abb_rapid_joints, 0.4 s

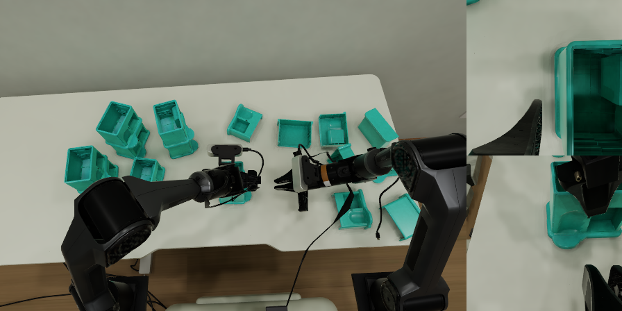R joints 7 125 -44 -90 -58 15, 274 -92 81, 0 85 -52, 100 -1 -1, 12. L joints -50 117 -64 34 35 -78, 292 45 75, 32 3 -95, 0 -100 -3, 93. Camera 25 8 852, 40 3 -91, -1 -100 -4
T_ROB_R: MoveAbsJ [7.3,125.5,-44.2,-90.4,-57.9,14.9], vmax, fine, tool0;
T_ROB_R: g_MoveTo 12.0;
T_ROB_L: MoveAbsJ [-50.0,116.9,-64.0,34.3,34.6,-78.3], vmax, fine, tool0;
T_ROB_L: g_MoveTo 93.0;

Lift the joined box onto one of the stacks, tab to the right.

T_ROB_R: g_MoveTo 12.1;
T_ROB_L: MoveAbsJ [-50.1,118.4,-63.3,37.3,31.6,-82.6], vmax, fine, tool0;
T_ROB_L: g_MoveTo 71.2;
